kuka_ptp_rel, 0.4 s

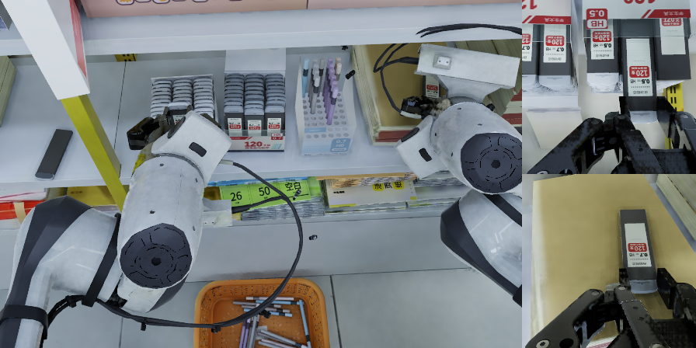R joints 27 -39 -19 -146 -59 147 -121, 517 -305 84, 76 -20 -61, -25 -97 1, 32. L joints 10 -50 -33 -151 5 165 -35, 471 138 142, 89 4 -45, -4 100 1, 32. Camera -3 33 718, 52 -3 -85, -6 -100 0

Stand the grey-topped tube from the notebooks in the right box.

R: PTP_REL {A1 -0.57, A2 -7.12, A3 3.37, A4 -4.38, A5 -0.31, A6 -2.88, A7 1.19}
R: GRIP(0.0)
L: PTP_REL {A1 0.09, A2 0.03, A3 -0.05, A4 -0.02, A5 0.05, A6 0.12, A7 -0.04}
L: GRIP(0.1)
